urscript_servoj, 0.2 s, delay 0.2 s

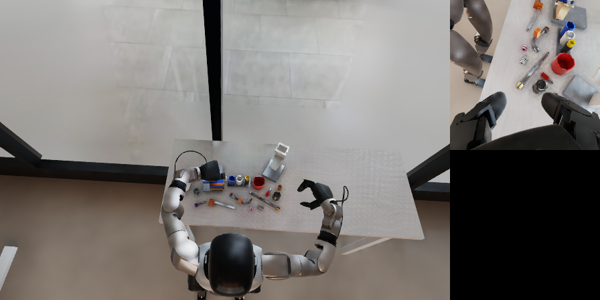R joints -10 -57 -14 21 -2 -16 38, 289 -282 190, 0 64 -77, 97 19 16, 42, tips -13 57 129, -14 108 127, -47 42 59. L joints -68 36 -61 55 67 -49 36, 378 91 129, 28 -2 -96, 5 -100 3, 16, tips 5 73 122, 6 96 129, 45 42 56. Camera -99 14 1254, 48 3 -88, 6 -100 1
servoj([-0.1659, -0.9995, -0.2366, 0.3751, -0.0279, -0.2852, 0.6679]) # right
rq_move(142) # right
set_thumb([-0.013, 0.057, 0.129]) # right
set_index([-0.014, 0.108, 0.127]) # right
set_middle([-0.047, 0.042, 0.059]) # right
servoj([-1.1936, 0.6216, -1.0585, 0.9645, 1.1772, -0.8624, 0.6321]) # left
rq_move(213) # left
set_thumb([0.005, 0.073, 0.122]) # left
set_index([0.006, 0.096, 0.129]) # left
set_middle([0.045, 0.042, 0.056]) # left

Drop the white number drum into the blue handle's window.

rq_move(150) # right
set_index([-0.015, 0.108, 0.127]) # right
servoj([-1.1974, 0.6196, -1.0578, 0.9681, 1.1767, -0.8576, 0.6372]) # left
rq_move(188) # left
set_index([0.007, 0.096, 0.129]) # left
